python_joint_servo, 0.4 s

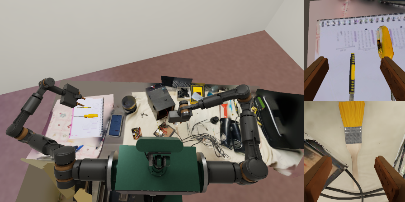R joints -3 81 148 100 79 -59 -91, 375 -156 65, 0 -1 -100, 12 -99 1, 41. L joints -133 -32 135 -81 -102 79 78, 499 517 112, 4 -59 -81, -100 -5 -1, 48. Camera -130 32 1237, 50 -1 -87, 2 -100 2
right.servo_j([-0.057, 1.422, 2.581, 1.753, 1.384, -1.033, -1.586])
right.gripper.move(0.041)
left.servo_j([-2.319, -0.564, 2.349, -1.408, -1.772, 1.383, 1.357])
left.gripper.move(0.048)

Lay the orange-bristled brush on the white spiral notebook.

right.servo_j([-0.069, 1.422, 2.582, 1.753, 1.378, -1.034, -1.651])
left.servo_j([-2.316, -0.563, 2.354, -1.406, -1.766, 1.382, 1.353])
left.gripper.move(0.047)
